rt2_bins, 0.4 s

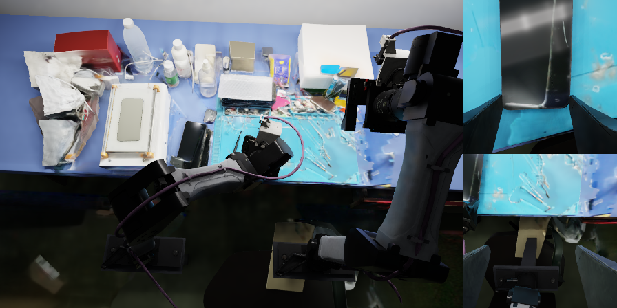R 273 -282 304, 46 2 -89, -1 -100 -2, 87. L 279 -84 35, 64 -21 -74, -27 -96 3, 66. Camera -26 -1 872, 36 1 -93, 4 -100 0

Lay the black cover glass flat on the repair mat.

0 128 128 128 128 128 128 0 128 128 129 128 128 128 25
